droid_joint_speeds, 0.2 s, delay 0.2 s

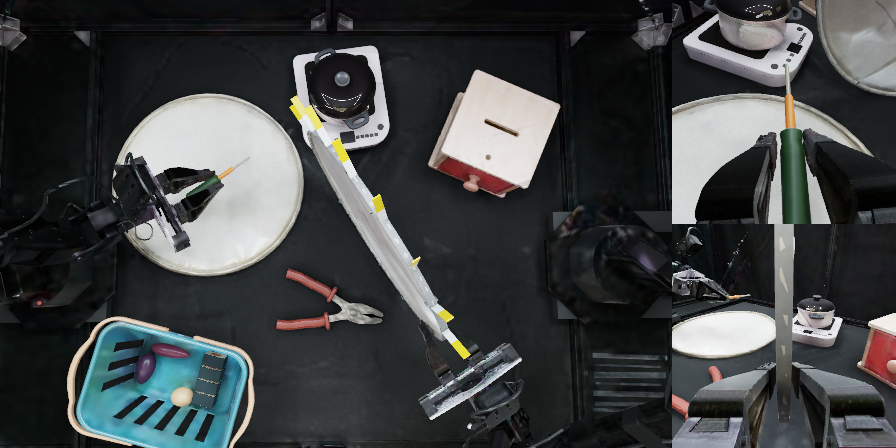R joints 51 20 32 111 -95 -35, -85 -140 149, 84 52 -15, 53 -85 2, 10. L joints 18 -14 79 -14 -47 0, 129 191 117, 46 -82 -33, -84 -52 13, 15. Camera -2 8 857, 9 -2 -100, -1 -100 1

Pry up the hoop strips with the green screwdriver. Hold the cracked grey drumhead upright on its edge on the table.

[0.00, 0.00, 0.00, 0.00, 0.00, 0.00, 1.00, 1.06, 0.29, -0.02, 1.27, -0.21, -0.22, 1.00]
